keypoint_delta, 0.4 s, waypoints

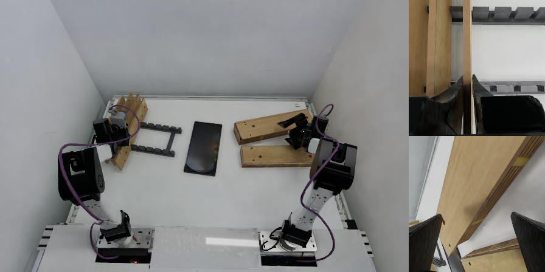R 373 882 644, -16 54 82, 50 76 -41, 92. L -363 880 619, 14 53 84, 99 0 -17, 8. Camera 972, -1 82 57, 100 1 0

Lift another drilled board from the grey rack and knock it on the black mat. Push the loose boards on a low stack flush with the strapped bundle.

R503477496435580433543486512 L561422492493495502510495500
